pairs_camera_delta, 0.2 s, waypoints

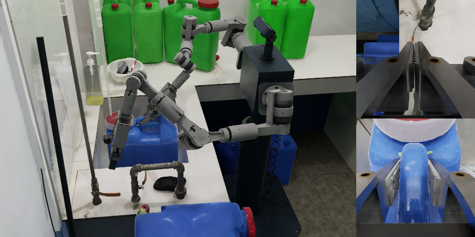R -154 5 1737, -65 68 33, -10 -51 85, 27. L -234 165 1367, -28 86 42, -12 -47 88, 1. Camera 1096, 0 -83 -56

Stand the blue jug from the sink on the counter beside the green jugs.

R: position x=+0 y=-97 z=-18 rotation rx=-0.2 ry=-0.5 rz=+0.2 grip=-27 | L: position x=+0 y=+0 z=+0 rotation rx=+0.3 ry=+0.0 rz=+0.6 grip=+1
